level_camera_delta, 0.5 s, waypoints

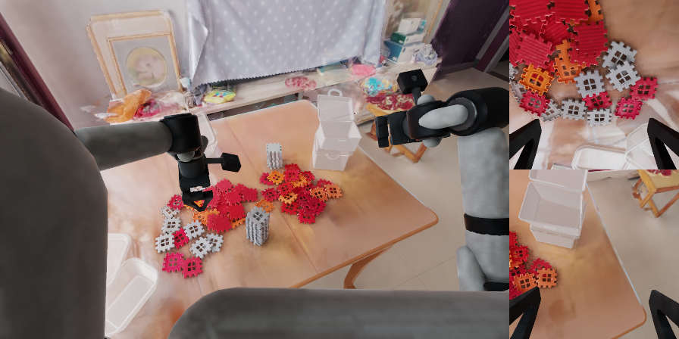R 340 362 477, 14 68 72, 98 -21 1, 89. L -141 505 399, 0 100 -1, 26 -1 -97, 89. Base. Camera 680, 0 72 69, 100 0 0

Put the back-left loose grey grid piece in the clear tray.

R500500500 L500500500500500500501 B524496483
